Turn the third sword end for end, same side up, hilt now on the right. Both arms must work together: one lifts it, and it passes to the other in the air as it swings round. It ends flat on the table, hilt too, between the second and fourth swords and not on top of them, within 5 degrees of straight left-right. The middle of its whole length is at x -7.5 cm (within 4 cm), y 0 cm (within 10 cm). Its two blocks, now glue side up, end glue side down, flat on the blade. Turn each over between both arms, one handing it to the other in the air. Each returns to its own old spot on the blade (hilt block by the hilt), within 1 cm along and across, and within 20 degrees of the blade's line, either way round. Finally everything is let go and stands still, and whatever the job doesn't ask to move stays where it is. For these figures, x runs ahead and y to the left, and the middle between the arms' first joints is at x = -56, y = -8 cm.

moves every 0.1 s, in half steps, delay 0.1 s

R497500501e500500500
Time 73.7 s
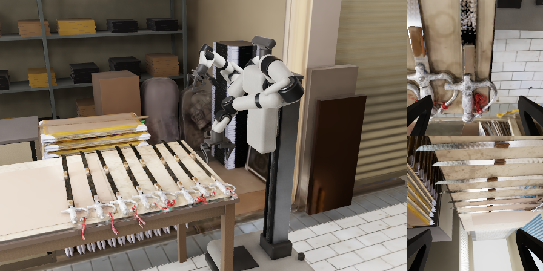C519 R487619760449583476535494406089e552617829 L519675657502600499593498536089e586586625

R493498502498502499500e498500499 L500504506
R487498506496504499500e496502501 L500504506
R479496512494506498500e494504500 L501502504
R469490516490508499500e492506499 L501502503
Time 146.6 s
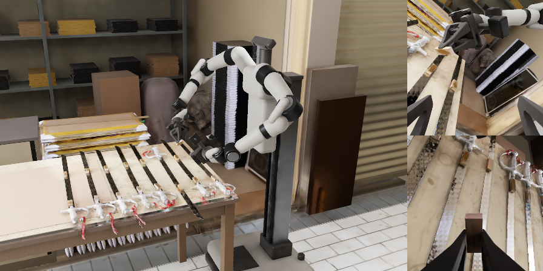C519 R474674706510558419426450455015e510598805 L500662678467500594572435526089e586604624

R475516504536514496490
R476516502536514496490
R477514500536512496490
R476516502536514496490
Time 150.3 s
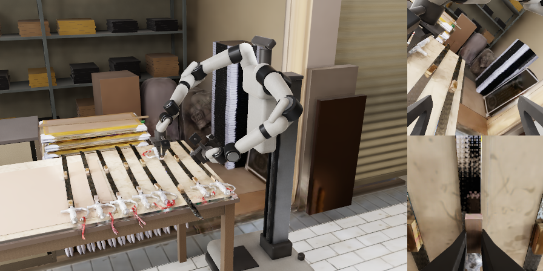C519 R452694712500600500406500466015e497597770 L500662678467500594572435526089e586604624

R499514496
R499510497
R499508496
R498510495
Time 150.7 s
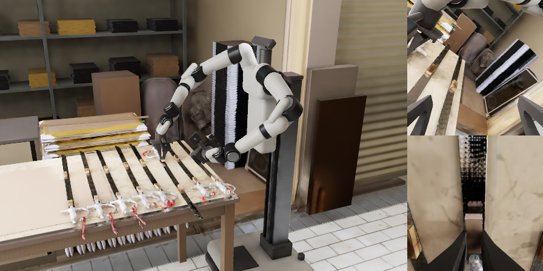C519 R452697712501600501406501466015e497599770 L500662678467500594572435526089e586604624

R498508495
R498504495
R496500494
R496498494
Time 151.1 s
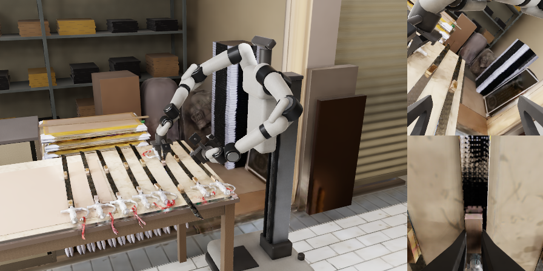C519 R453698712501600501406502466015e497600770 L500662678467500594572435526089e586604624

R496500494
R496498494
R497500497
hold
hold
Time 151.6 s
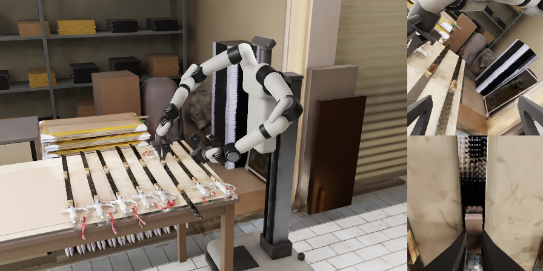C519 R452698712500600501406500466015e497600770 L500662678467500594572435526089e586604624

hold
R500500500500500500514
R500500500500500500514
R500500500500500500512
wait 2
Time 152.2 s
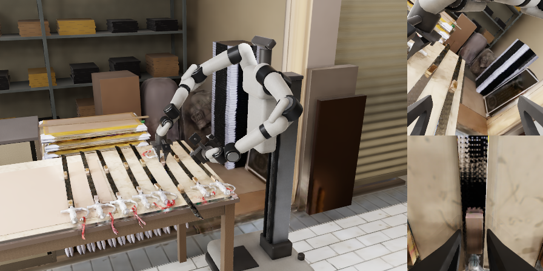C519 R452699712500600500406500466027e497600770 L500662678467500594572435526089e586604624

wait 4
R498478499
R500460500
R502430513500500500505
R499412532500502500505
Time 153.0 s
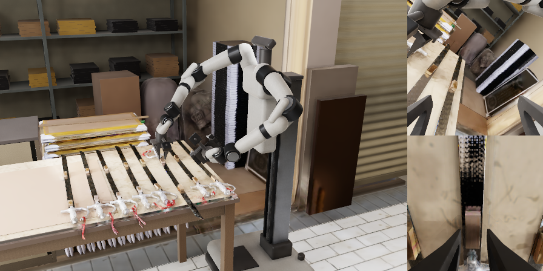C519 R453694711499600499407499464028e497597771 L500662678467500594572435526089e586604624

R499428557501502498518
R500450570503504499516
R505470568501504496509
R509470563501502496515
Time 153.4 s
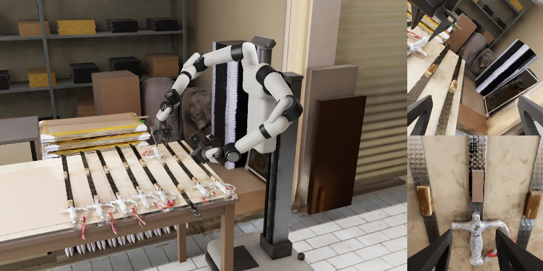C519 R452681722498600500406498465046e500586781 L500662678467500594572435526089e586604624

R507462564501502498515
R506464560501502498509
R506466561499502496516
R510468561499502496515
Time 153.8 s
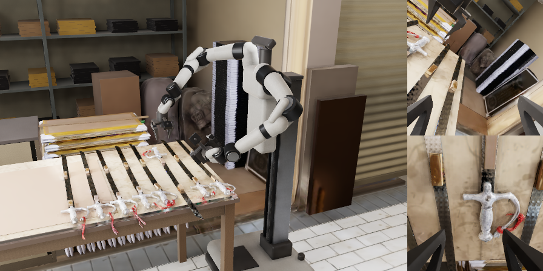C519 R452676732498600500407498464064e504580789 L500662678467500594572435526089e586604624

R508468560501504498508
R505480538
R508484526499500496515
R512486526499500496515
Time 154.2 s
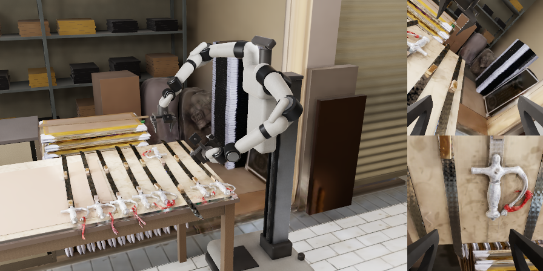C519 R452671741497600500406498465078e509576795 L500662678467500594572435526089e586604624

R508484531501502496509
R505484527
R506488519
R507490515
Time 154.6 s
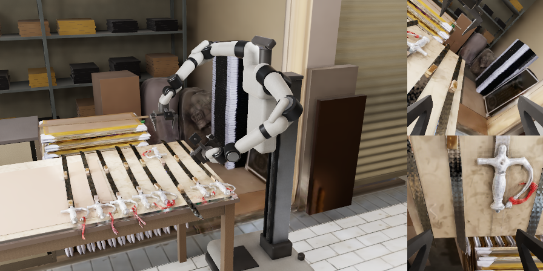C519 R453668746498600500406498465089e511574798 L500662678467500594572435526089e586604624

R507492515
R508492513
R508492513
R508492513
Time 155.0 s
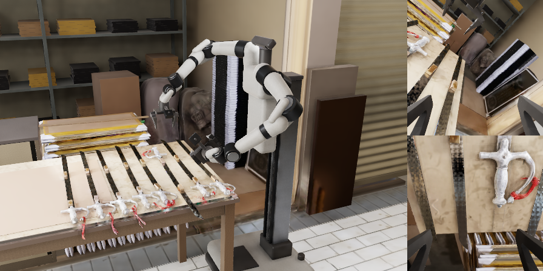C519 R453667748498600500406499465089e512573799 L500662678467500594572435526089e586604624

R507494509
R507496505
R506498502
R506498502
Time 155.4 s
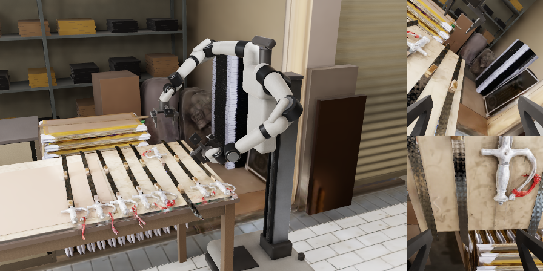C519 R453666749499600500406499465089e513572800 L500662678467500594572435526089e586604624

R506498502
R504498501
hold
hold
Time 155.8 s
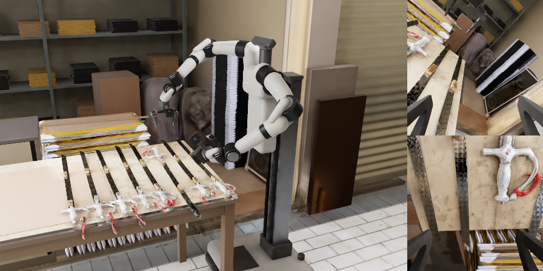C519 R454666749499600500406499465089e513572800 L500662678467500594572435526089e586604624

hold
hold
hold
hold
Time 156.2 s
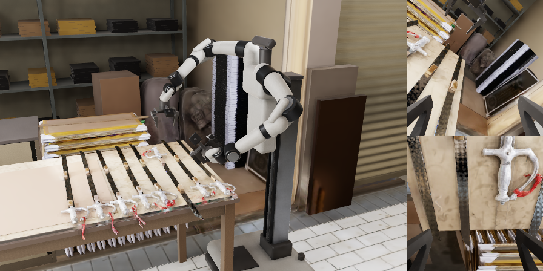C519 R454666749499600500406500465089e513572800 L500662678467500594572435526089e586604624

hold
hold
hold
hold
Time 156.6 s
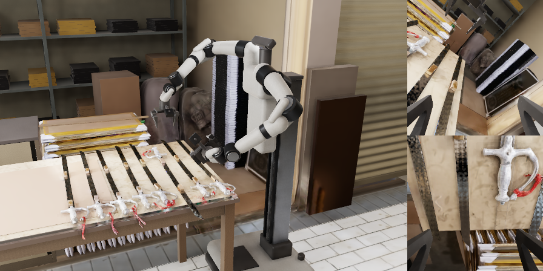C519 R454666749499600500406500465089e513572800 L500662678467500594572435526089e586604624

hold
hold
hold
hold
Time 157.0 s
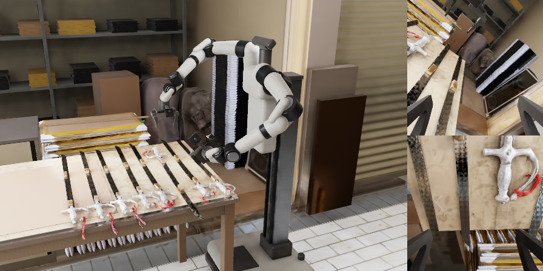C519 R454666749499600500406500465089e513572800 L500662678467500594572435526089e586604624

done
